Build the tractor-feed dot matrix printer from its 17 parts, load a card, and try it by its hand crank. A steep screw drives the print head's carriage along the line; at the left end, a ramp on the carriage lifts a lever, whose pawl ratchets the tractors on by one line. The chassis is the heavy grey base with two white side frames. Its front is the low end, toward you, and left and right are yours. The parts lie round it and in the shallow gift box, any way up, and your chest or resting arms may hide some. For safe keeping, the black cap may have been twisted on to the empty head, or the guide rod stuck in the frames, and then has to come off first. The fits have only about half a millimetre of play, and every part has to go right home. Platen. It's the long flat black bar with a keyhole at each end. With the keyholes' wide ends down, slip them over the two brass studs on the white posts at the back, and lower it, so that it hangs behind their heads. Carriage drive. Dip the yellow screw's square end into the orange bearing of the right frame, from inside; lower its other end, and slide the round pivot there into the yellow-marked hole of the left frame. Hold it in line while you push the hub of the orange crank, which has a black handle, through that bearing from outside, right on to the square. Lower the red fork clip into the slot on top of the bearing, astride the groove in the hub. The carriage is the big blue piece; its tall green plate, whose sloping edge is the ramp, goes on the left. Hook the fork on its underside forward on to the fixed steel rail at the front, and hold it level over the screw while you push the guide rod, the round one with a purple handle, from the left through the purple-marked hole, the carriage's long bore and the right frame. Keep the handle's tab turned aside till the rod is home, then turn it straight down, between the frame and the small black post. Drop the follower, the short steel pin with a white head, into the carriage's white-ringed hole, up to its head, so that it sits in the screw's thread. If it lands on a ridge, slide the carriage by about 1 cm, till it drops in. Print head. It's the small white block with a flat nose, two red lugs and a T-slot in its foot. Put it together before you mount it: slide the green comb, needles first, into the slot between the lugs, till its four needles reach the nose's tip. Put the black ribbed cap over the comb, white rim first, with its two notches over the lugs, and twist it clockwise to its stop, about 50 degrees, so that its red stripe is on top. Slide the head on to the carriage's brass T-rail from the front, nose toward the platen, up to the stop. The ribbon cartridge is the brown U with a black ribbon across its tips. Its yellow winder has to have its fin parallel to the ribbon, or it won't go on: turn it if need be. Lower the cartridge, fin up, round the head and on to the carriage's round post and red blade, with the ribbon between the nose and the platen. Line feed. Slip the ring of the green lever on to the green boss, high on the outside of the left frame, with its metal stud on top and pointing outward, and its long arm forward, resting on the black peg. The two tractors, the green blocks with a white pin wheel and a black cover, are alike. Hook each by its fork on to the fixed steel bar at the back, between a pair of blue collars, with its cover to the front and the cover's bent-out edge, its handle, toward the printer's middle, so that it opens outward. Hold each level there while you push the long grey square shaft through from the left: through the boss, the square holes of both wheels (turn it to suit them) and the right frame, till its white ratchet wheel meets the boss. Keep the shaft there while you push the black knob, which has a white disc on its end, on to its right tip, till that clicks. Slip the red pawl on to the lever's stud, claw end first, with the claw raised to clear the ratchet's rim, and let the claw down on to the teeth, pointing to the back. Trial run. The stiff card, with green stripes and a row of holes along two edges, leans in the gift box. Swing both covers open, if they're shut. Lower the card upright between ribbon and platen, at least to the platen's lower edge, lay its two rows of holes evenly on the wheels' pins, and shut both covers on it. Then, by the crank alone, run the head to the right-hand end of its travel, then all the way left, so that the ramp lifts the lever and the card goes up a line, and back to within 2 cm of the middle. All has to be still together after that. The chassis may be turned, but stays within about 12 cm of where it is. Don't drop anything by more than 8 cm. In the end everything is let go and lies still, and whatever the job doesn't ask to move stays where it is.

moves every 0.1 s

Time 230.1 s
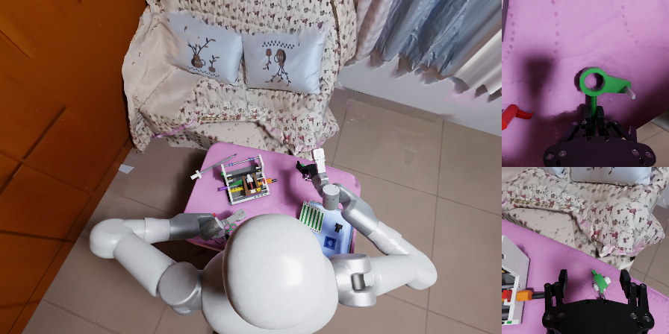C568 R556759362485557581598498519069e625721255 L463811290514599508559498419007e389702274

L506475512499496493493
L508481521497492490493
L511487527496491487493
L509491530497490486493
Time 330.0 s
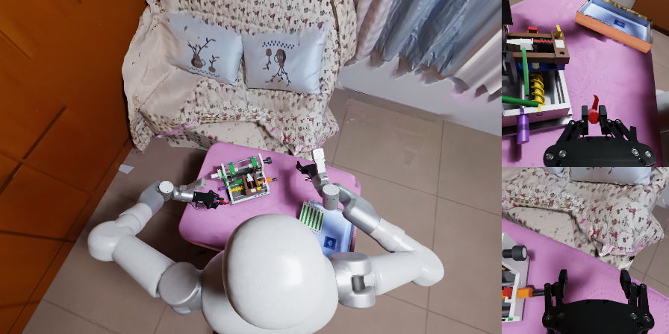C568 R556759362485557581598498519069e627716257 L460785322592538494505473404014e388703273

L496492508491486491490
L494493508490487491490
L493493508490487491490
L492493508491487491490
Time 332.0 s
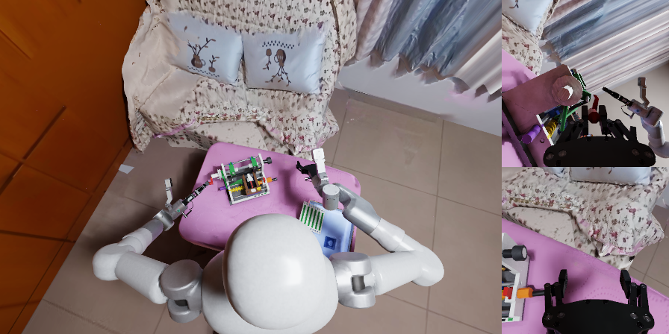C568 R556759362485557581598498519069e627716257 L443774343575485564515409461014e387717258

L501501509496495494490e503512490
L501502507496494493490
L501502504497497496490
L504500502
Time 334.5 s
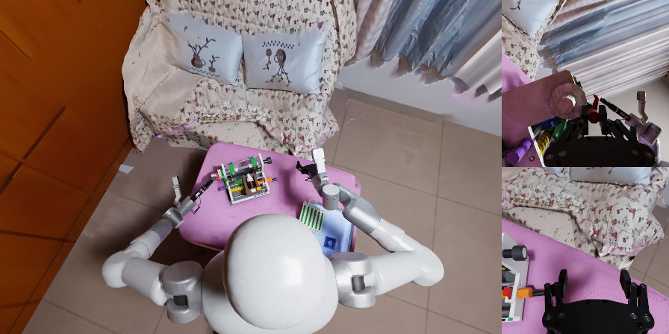C568 R556759362485557581598498519069e627716257 L451774348571482568509406467014e390725254

L509500503
L510500503
L500500500
L500500500500500500490
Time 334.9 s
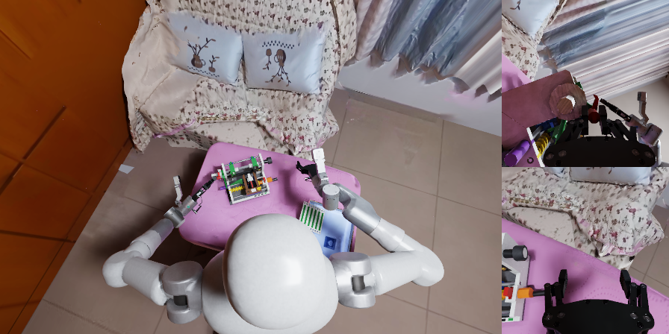C568 R556759362485557581598498519069e627716257 L452774349571482568509406467014e390725254

hold
hold
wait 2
L501500500
L502499501500499500490
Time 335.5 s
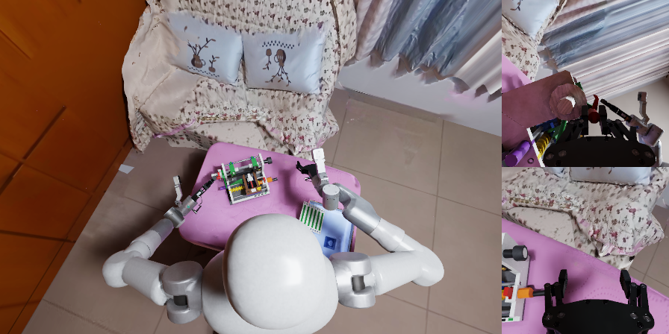C568 R556759362485557581598498519069e627716257 L452774349571483569509406467014e390725254

L504499501
L505499501
L506499502
L507499502
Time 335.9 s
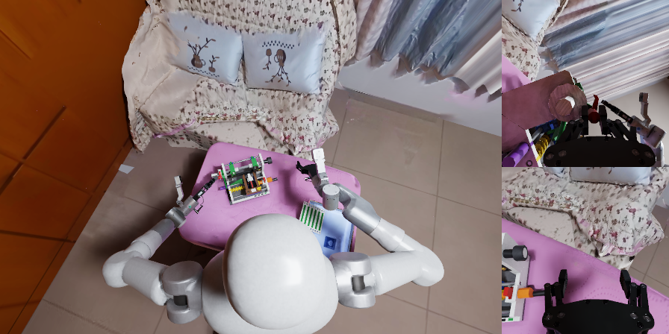C568 R556759362485557581598498519069e627716257 L453774349570483569510406467014e390726254

L506499502e503506497
L504499501e503505497
L502500500
L502500500
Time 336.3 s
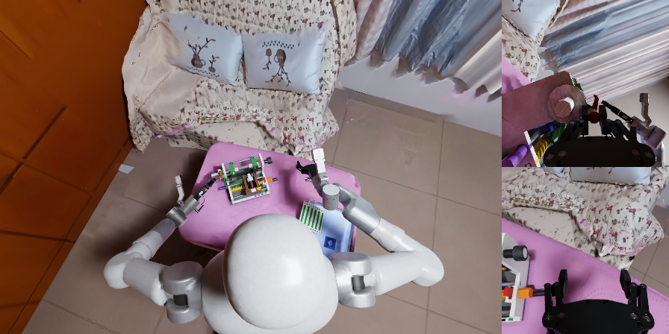C568 R556759362485557581598498519069e627716257 L454773350570483569510406466014e390726253

L502500500
L503500500
L503500500
L502500500
L502500500497500498490
L502500500494500497490
L502500499490500497490
L502501499487501497490
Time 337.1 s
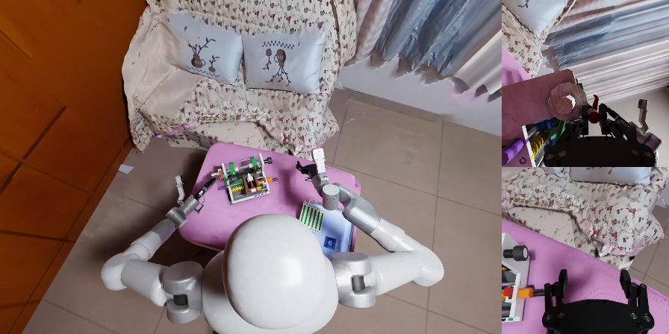C568 R556759362485557581598498519069e627716257 L454774350569488571506403477014e389724252

L502501499487501496490
L502500499487501496490
L501500499486501496490e494494488
L501499500486501496490e495496487
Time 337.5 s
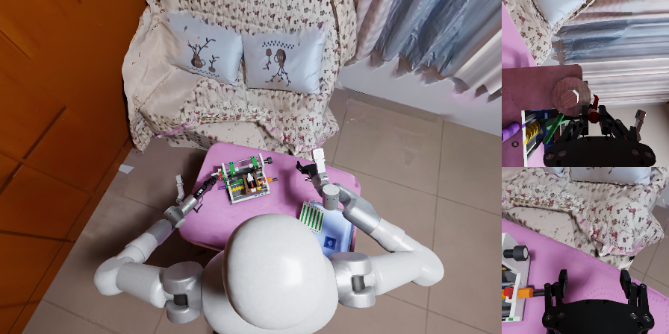C568 R556759362485557581598498519069e627716257 L454774350569499572501400497014e386721249

L501500499486500495490
L501500498487500496490
L501500498490500497490
L501499499492501498490
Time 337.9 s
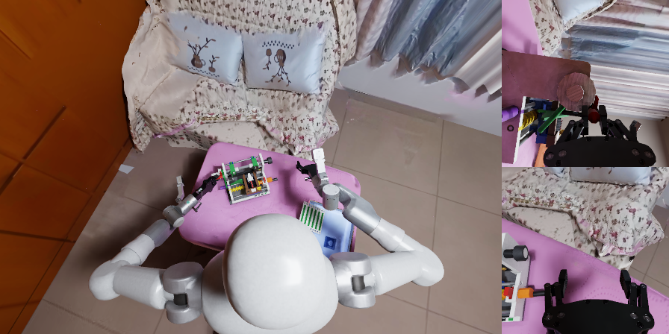C568 R556759362485557581598498519069e627716257 L454775350569507572495401515014e385719247

L501499500496501499514e500502494
L501498500499500500513e501504494
L501499499500500499511
hold
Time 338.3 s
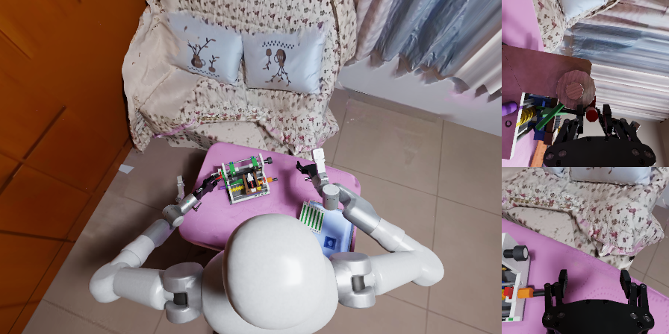C568 R556759362485557581598498519069e627716257 L455774350570509571495402517025e384719245

hold
hold
hold
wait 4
R486505499499500500460 L492500498
